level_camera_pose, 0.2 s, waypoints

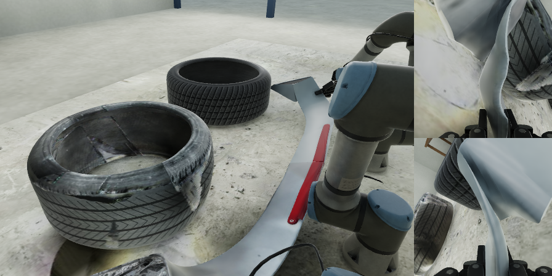R 621 638 1549, -94 31 -13, 20 82 54, 19. L 34 601 358, -46 44 77, 25 -77 58, 21. Camera 788, 0 51 86, 100 0 0
R655660637406531487520582554019 L508650340454544577525423558021

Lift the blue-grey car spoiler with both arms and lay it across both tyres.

R656658638406531488520581554000 L507649340453544577525424559000
